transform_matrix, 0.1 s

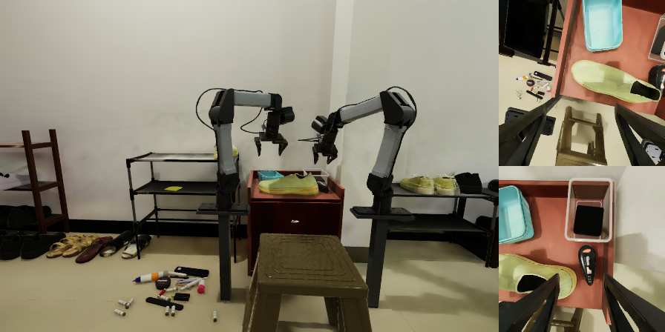R 289 -136 153, 51 8 -86, 9 -99 -4, 62. L 205 127 205, 32 9 -94, 25 -97 -1, 98. Camera -927 143 360, 98 7 -19, 7 -100 0
right matrix: 0.856 0.094 0.509 0.289 0.062 -0.995 0.081 -0.136 0.514 -0.038 -0.857 0.153; gripper: 0.062
left matrix: 0.914 0.252 0.317 0.205 0.234 -0.968 0.094 0.127 0.330 -0.012 -0.944 0.205; gripper: 0.098

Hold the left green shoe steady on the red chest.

right matrix: 0.868 0.085 0.489 0.279 0.075 -0.996 0.040 -0.145 0.490 0.002 -0.872 0.152; gripper: 0.063
left matrix: 0.914 0.253 0.316 0.205 0.235 -0.968 0.093 0.126 0.329 -0.010 -0.944 0.205
